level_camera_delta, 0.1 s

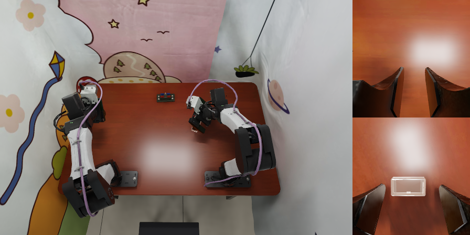R 83 916 452, -65 71 27, 37 -2 93, 85. L -361 822 448, 1 65 76, 100 -1 -1, 33. Camera 970, -2 89 46, 100 2 0

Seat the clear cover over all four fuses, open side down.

R502522495497500499501 L500500500500500500499
